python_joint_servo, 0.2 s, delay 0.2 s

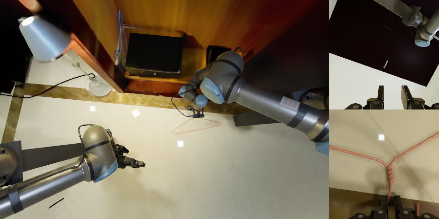R joints -224 23 55 14 89 53, 152 -281 19, -6 1 -100, 12 99 0, 12. L joints -168 -219 -61 120 65 -125, -144 149 349, -21 -93 31, 50 17 85, 26. Camera 8 3 1303, 15 -4 -99, -18 -98 1
right.servo_j([-3.913, 0.398, 0.959, 0.253, 1.545, 0.921])
right.gripper.move(0.012)
left.servo_j([-2.933, -3.830, -1.066, 2.102, 1.132, -2.181])
left.gripper.move(0.026)

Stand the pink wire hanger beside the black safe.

right.servo_j([-3.913, 0.410, 0.943, 0.258, 1.547, 0.922])
